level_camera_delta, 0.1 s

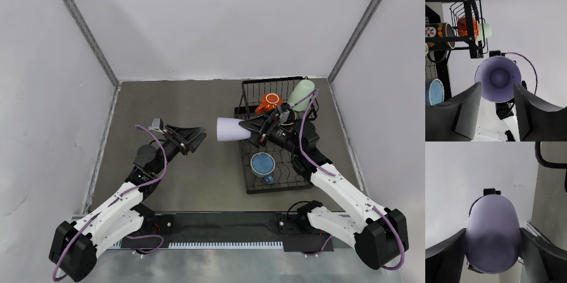R 80 657 407, -82 3 57, 7 100 5, 62. L -63 666 401, 65 -11 75, -4 -99 -11, 40. Camera 962, -3 88 48, 100 3 0

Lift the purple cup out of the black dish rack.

R495470495505494506459 L501499500500500497499
